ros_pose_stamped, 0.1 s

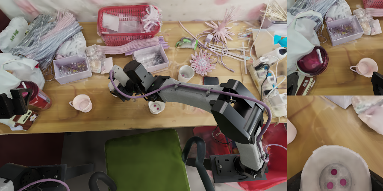R 344 86 56, 28 71 -65, 87 -47 -14, 58. L 247 356 269, 71 -6 -70, -6 -100 2, 90. Camera 57 0 707, 35 -4 -94, -6 -100 3
right_pose: {position: {x: 0.3437, y: 0.0862, z: 0.0560}, orientation: {x: -0.797, y: -0.437, z: -0.321, w: 0.267}}
right_gripper: {position: 0.0584}
left_pose: {position: {x: 0.2470, y: 0.3558, z: 0.2688}, orientation: {x: 0.921, y: -0.026, z: 0.389, w: 0.019}}
left_gripper: {position: 0.0896}

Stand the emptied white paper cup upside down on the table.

right_pose: {position: {x: 0.3285, y: 0.0929, z: 0.0891}, orientation: {x: -0.807, y: -0.410, z: -0.260, w: 0.336}}
right_gripper: {position: 0.0482}
left_pose: {position: {x: 0.2488, y: 0.3393, z: 0.2754}, orientation: {x: 0.886, y: 0.011, z: 0.464, w: 0.020}}
